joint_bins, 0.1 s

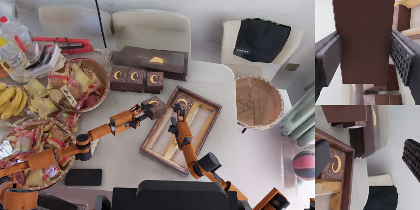R joints 117 -87 -137 -99 -22 61 -33, 515 -35 209, 91 21 -36, 39 -15 91, 71. L joints -104 -57 158 -100 38 10 9, 522 79 193, 56 -76 -32, -39 10 -92, 43. Camera -38 48 1364, 45 0 -89, 2 -100 2

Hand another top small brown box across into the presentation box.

128 128 129 128 128 128 128 255 128 128 128 128 128 128 128 137
